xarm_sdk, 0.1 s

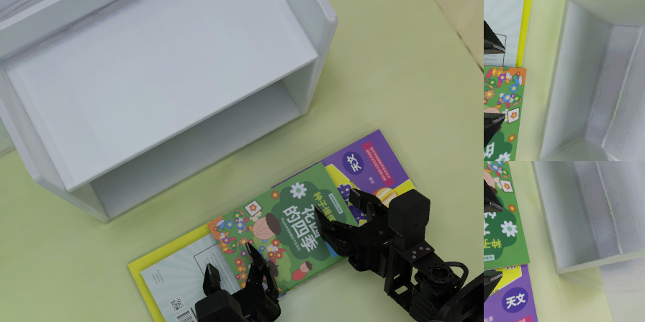R 297 -143 80, 79 27 -55, 13 -95 -29, 63. L 271 38 80, 83 -5 -55, 13 -95 29, 63. Camera 207 45 1086, 20 -7 -98, -33 -94 0
right.set_servo_cartesian([297.4, -142.8, 80.3, -152.6, -51.4, -14.4])
right.set_gripper_position(495)
left.set_servo_cartesian([271.3, 38.1, 79.8, 152.6, -51.7, 30.0])
left.set_gripper_position(497)

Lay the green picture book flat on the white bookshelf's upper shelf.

right.set_servo_cartesian([298.6, -141.3, 80.3, -152.3, -51.4, -14.5])
right.set_gripper_position(494)
left.set_servo_cartesian([271.5, 36.2, 79.8, 152.4, -51.7, 30.2])
left.set_gripper_position(494)
